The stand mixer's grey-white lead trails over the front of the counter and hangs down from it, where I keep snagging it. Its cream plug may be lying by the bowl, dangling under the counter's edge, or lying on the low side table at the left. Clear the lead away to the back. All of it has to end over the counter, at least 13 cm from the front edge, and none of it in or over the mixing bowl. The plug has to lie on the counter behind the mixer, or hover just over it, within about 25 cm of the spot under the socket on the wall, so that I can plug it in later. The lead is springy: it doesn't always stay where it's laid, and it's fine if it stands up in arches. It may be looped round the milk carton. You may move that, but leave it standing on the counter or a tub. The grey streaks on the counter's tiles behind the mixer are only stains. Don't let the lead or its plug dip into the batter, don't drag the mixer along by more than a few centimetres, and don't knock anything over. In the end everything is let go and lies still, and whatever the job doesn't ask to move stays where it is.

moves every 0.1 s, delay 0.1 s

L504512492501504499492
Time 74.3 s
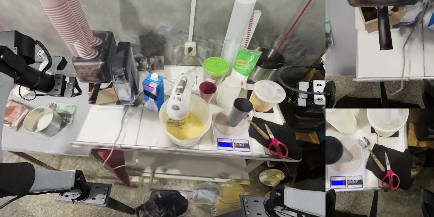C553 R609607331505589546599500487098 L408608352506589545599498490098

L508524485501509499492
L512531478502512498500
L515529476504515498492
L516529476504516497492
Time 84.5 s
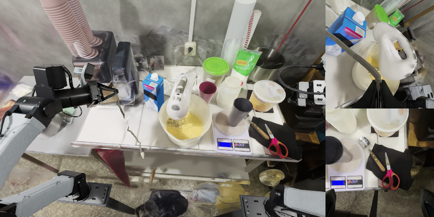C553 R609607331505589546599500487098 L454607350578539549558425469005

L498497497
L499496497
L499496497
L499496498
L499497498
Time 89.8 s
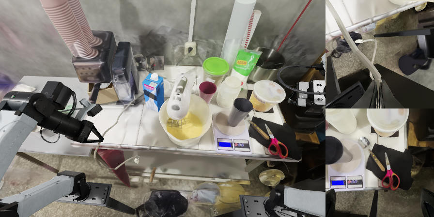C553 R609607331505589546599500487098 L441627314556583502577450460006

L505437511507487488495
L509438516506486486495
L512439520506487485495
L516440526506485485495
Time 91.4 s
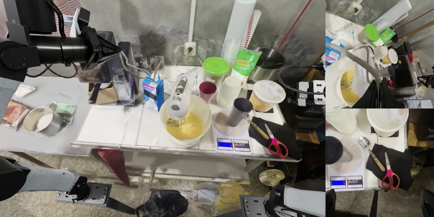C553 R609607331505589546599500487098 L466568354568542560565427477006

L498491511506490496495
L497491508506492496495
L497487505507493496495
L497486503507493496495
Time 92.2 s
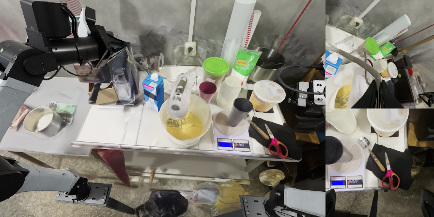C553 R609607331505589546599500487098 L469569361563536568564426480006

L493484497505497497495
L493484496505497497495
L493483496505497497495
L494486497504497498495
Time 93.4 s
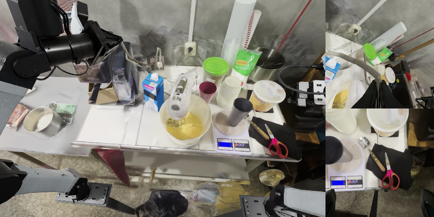C553 R609607331505589546599500487098 L467564360562531572563425478005

L501503501
L501503501
L501503501
L501502501
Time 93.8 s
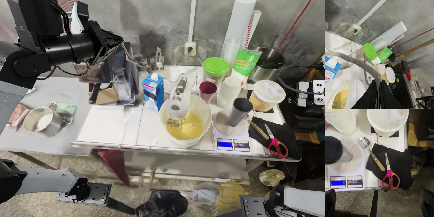C553 R609607331505589546599500487098 L467565360562531572563425478005

hold
hold
hold
hold
L506499500508502501495
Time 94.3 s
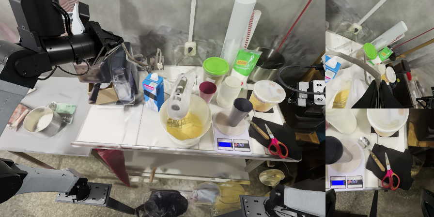C553 R609607331505589546599500487098 L467565360562532572563426479005

L511499500515504503495
L513511499519504506495
L511521497521504508495
L506534496519501507495
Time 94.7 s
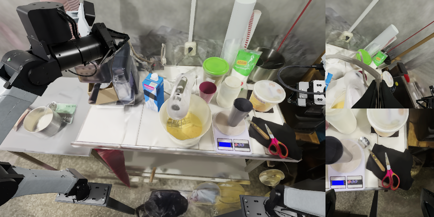C553 R609607331505589546599500487098 L472564361565519573561429464005

L503544496516499506495
L500543497511498506495
L499544498508497505495
L499545498508497504495
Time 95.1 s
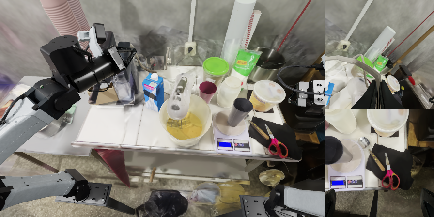C553 R609607331505589546599500487098 L475575360566508575562438452005

L498542497506497503495
L498545499505497503495
L498546499506496502495
L497543499505497503495
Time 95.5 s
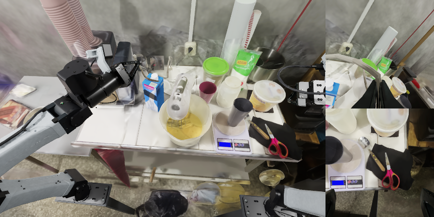C553 R609607331505589546599500487098 L476586360564500577563442448005

L497547501505497504495
L497547503506497503495
L498548504504497504495
L499556507500497505495
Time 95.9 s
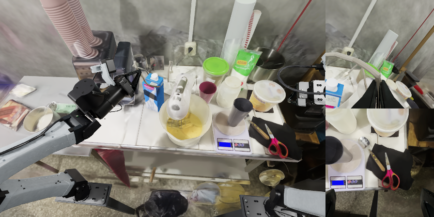C553 R609607331505589546599500487098 L475596361562491578563446444005

L498556509499497503495
L498546506498497503495
L497548508494497503495
L494544510493496501495
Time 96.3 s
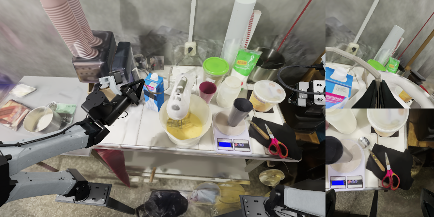C553 R609607331505589546599500487098 L476608363560490580564447445005

L494549513491496500495
L493553515489495499495
L492540511491496500495
L490537511491496499495
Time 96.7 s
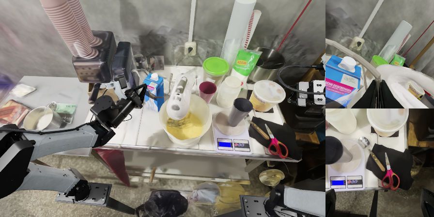C553 R609607331505589546599500487098 L477619367558494581565443450005

L490532510493496498495
L490536511492496499495
L490531507493497500495
L490527506494497500495
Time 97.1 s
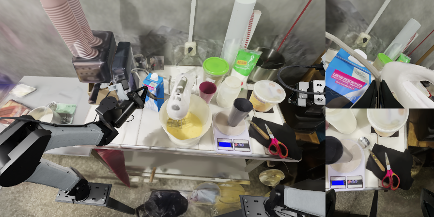C553 R609607331505589546599500487098 L477625371556496583565439454005

L490525505494497500495
L490526505494497501495
L490524505495497500495
L490522505495497500495
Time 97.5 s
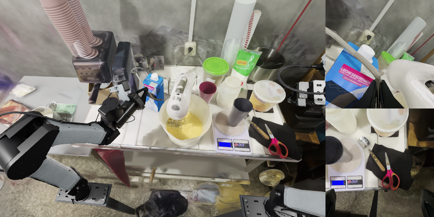C553 R609607331505589546599500487098 L476629373555498584565438456005

L490523505495497500495
L490521504495498500495
L490519504495498500495
L491516502496498500495
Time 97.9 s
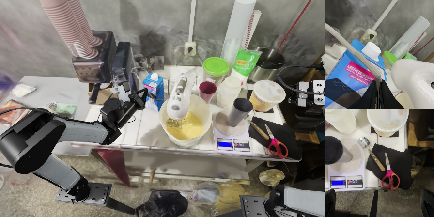C553 R609607331505589546599500487098 L476632374553499584565436458006

L493514500497499501495
L493512500497499501495
L493512500497499501495
L493512499497499501495
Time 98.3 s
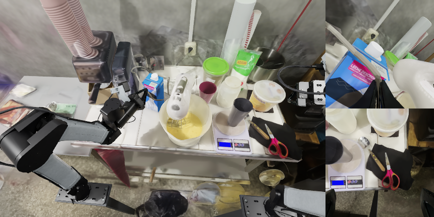C553 R609607331505589546599500487098 L475632375553499585565436459006

L493512500497499501495
L494512499497499501495
L496509499
L498506498
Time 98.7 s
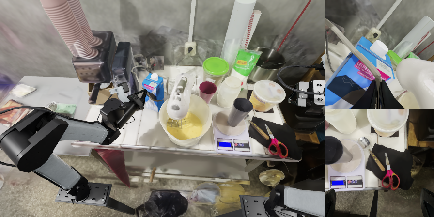C553 R609607331505589546599500487098 L474634375552501585565435461006

L499503499
hold
hold
hold
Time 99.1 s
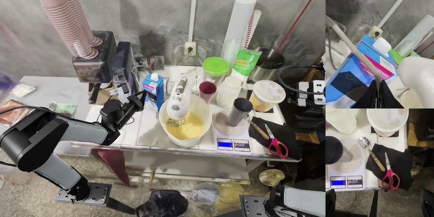C553 R609607331505589546599500487098 L474635374552502585566435462006

hold
L499484496503503507495
L499468493506507513495
L500445490511510517495
L504426490517513517495
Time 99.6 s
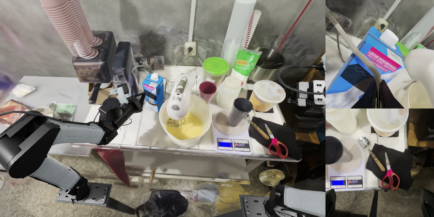C553 R609607331505589546599500487098 L472637373553512584571440464006

L507420490520514517495
L506423488520515519495
L506425487520515520495
L505423486521516519495
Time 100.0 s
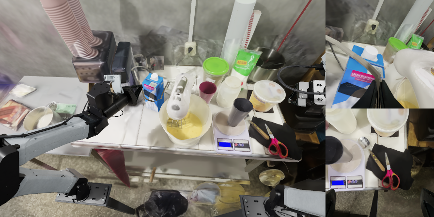C553 R609607331505589546599500487098 L471621371560518578576458451006

L505421486521516519495
L504422484521516519495
L504421484521516519495
L503421483522516519495
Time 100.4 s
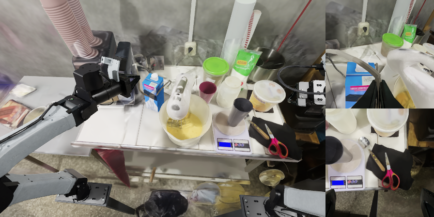C553 R609607331505589546599500487098 L472606368566526570575479437005

L502425484522516519495
L501433487521516519495
L501447492520516520495
L501457495519516521495
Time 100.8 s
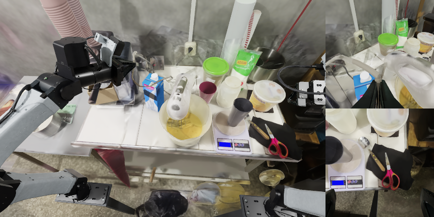C553 R609607331505589546599500487098 L471589365570532564567502426005

L499466498521515519495
L498472501524514517495
L495489507526512515495
L495500510525510512495
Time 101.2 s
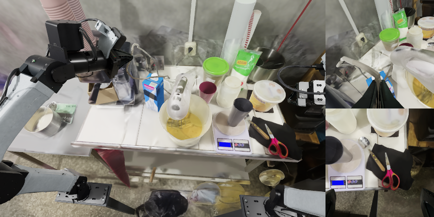C553 R609607331505589546599500487098 L470583367570537561556525421005

L495508510520508510495
L497514504514507508495
L498507502512506506495
L499506499510506504495
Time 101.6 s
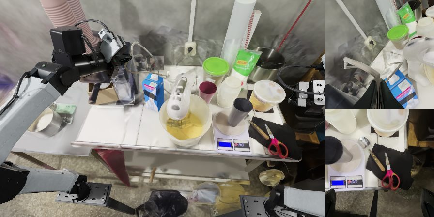C553 R609607331505589546599500487098 L468589373570533564549542424005

L500501498509505503495
L500500497508505502495
L501497496508504502495
L500498496507504502495
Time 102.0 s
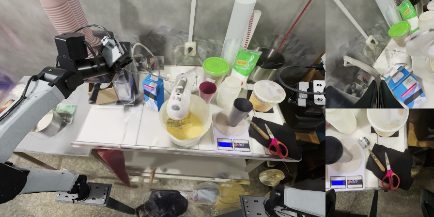C553 R609607331505589546599500487098 L467593375570531564546548426005

L500497496506504502495
L500497497507504501495
L501495496506503501495
L502495494504503501495
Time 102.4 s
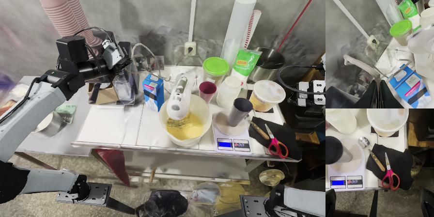C553 R609607331505589546599500487098 L466595376570530564545551427005

L502491494504503500495
L502491494504503500495
L502491494504503500495
L502491494504503500495
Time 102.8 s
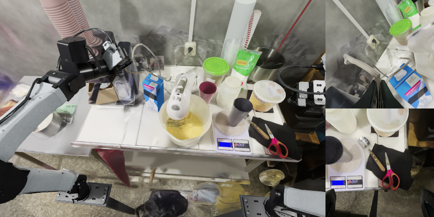C553 R609607331505589546599500487098 L466595376571530564544552427005

L502491494503502500495
L501492495503502500495
L501493496
L501494497
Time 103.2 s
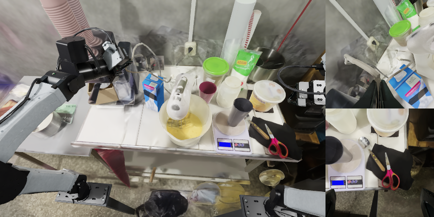C553 R609607331505589546599500487098 L467595375572529563543554427005

L500496498
L500498499
hold
hold
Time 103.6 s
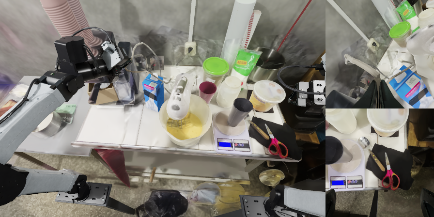C553 R609607331505589546599500487098 L467594375572528563542554427005

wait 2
L502487506499498498495
L504474512499497496495
L506475523499495493495
L506486533498493491495
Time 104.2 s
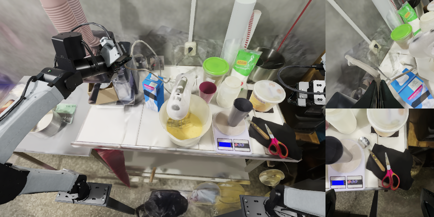C553 R609607331505589546599500487098 L467588376572526564544555429005

L504510534496492492495
L503521529496493494495
L501525522496494496495
L500527516494495498495
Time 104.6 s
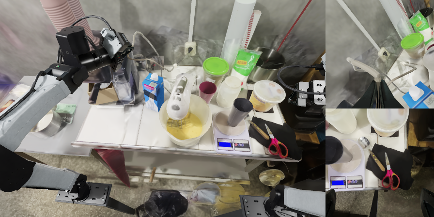C553 R609607331505589546599500487098 L469586383572517567551553432005

L500529515493495499495
L499526515494495498495
L500526515495496499495
L500527514494496499495
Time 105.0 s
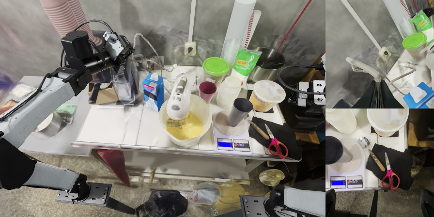C553 R609607331505589546599500487098 L469589385571516569553552433006

L499526514494496499495
L499525513495496499495
L499525513495496499495
L499525513494496500495
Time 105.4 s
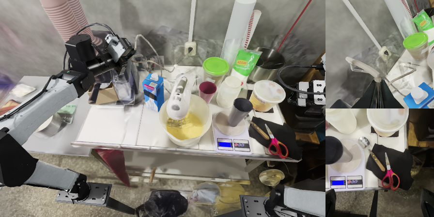C553 R609607331505589546599500487098 L469592387571515569554551433005

L499522511494496500495
L499519510495496500495
L498517509495497500495
L498517509495497500495
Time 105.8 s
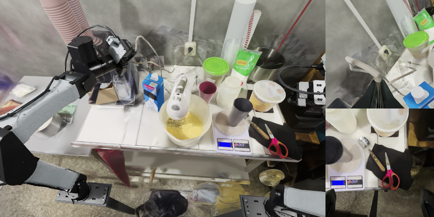C553 R609607331505589546599500487098 L469594388570515569555551434005

L499517508495497500495
L499517508495497500495
L499515507495497500495
L499509505497498500495
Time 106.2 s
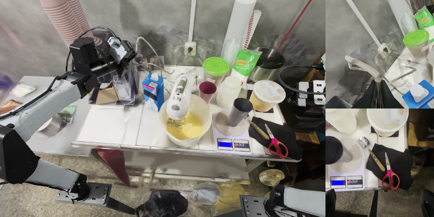C553 R609607331505589546599500487098 L469596389570517570556549433005

L499503502
hold
hold
hold
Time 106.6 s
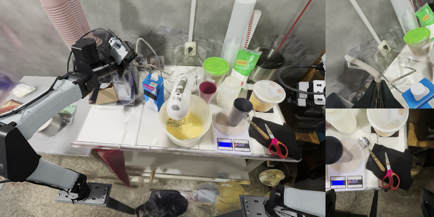C553 R609607331505589546599500487098 L469598390568518571557548433005

L498515498501500499495
L495530497501500497495
L495529496
L495528493499501497495
L493526493501501496495
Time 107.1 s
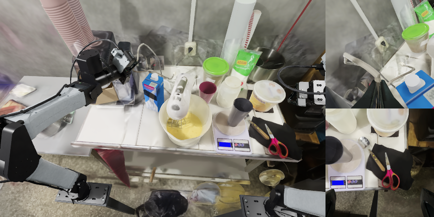C553 R609607331505589546599500487098 L469607389568516571558547434005

L494523493500501497495
L495527489497503496495
L496528487496505495495
L497524488495505496495
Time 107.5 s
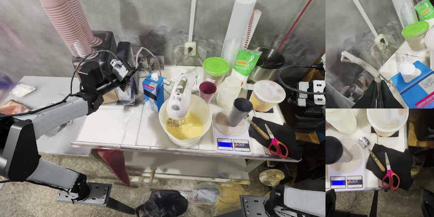C553 R609607331505589546599500487098 L466616387568512572560545434005

L498528489495506496495
L499530488496506495495
L499529490495506497495
L500532492490504495495
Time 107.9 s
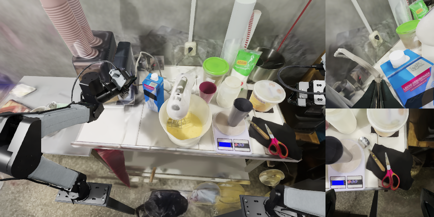C553 R609607331505589546599500487098 L465625384571512569560540431005

L501529494490503492495
L501535494485501489495
L500540495481500488495
L501538496481500487495
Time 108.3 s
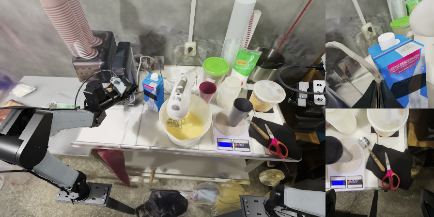C553 R609607331505589546599500487098 L464635382572514568563529427005

L501537498481499487495
L501538498481499488495
L501538498481499488495
L502535498483499488495
